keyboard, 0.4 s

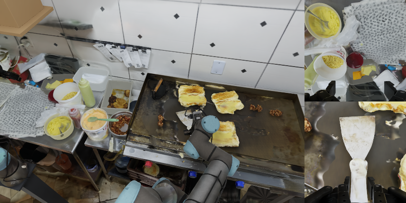R 228 1002 610, -7 91 41, 98 -1 18, 36. L -776 788 830, 9 88 47, -97 -2 24, 88. Camera 1045, 0 77 64, 100 0 0

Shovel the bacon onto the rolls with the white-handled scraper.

R> d11 r10 w20 k5 q20 l3 x36
